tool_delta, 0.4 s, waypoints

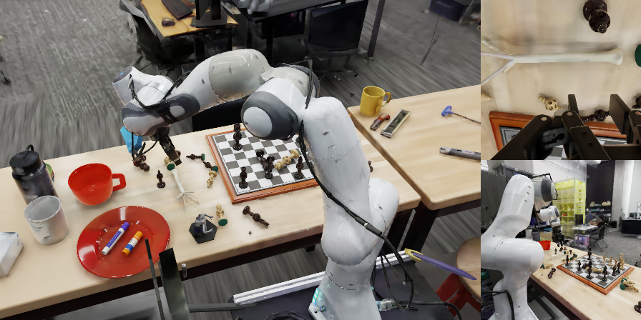R -210 861 1035, 32 94 7, -39 7 92, 38. Camera 965, 0 64 77, 100 0 0

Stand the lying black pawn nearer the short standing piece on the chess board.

R429601542507483534499
